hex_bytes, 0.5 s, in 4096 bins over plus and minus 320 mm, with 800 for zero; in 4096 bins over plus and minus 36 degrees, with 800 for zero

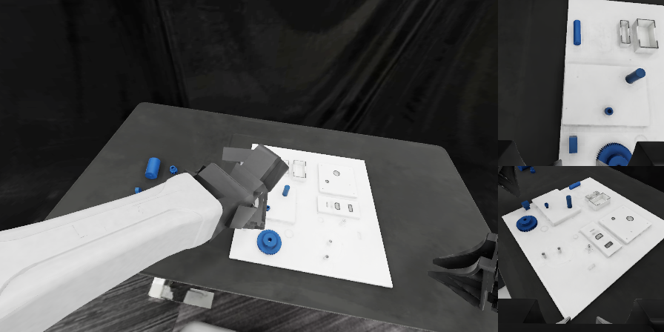R 390 431 95, -55 59 59, 74 2 67, 30. L 18 466 205, 14 86 50, 99 -8 -14, 38. Camera 548, 4 79 61, 100 -5 0

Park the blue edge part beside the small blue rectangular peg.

80080080080080080098F7FE8097FF8097FB8037AC
